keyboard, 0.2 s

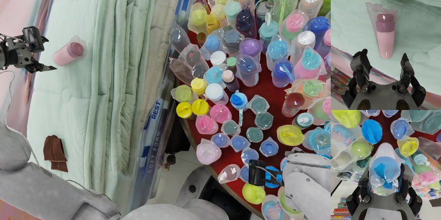R 69 734 -65, 1 100 1, 9 -1 100, 78. L -662 431 317, 13 92 37, 13 35 -93, 84. Camera 977, -43 88 18, 90 44 0

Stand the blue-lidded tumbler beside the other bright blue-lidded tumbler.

R> f27 x30 L> d1 f14 w7 k1 x1
